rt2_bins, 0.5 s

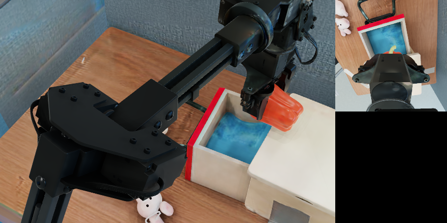R 418 -55 150, -1 1 -100, 99 -15 -1, 45. Camera 22 -165 602, 53 34 -77, 54 -84 0

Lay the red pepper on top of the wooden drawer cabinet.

0 117 98 118 128 128 128 255
